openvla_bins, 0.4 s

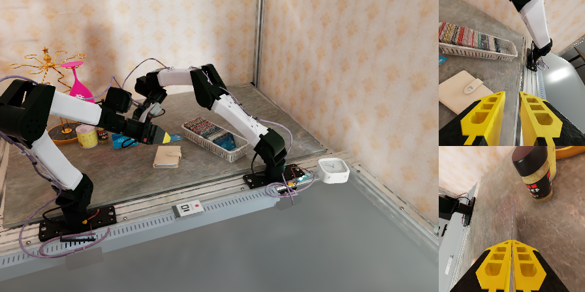R -325 -59 1293, -55 81 -20, -25 7 97, 1. L -170 -23 1095, 85 26 45, 45 7 -89, 21. Camera 694, 0 -85 -53

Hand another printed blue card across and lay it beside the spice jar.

128 128 129 128 128 128 0 128 128 128 128 128 128 60
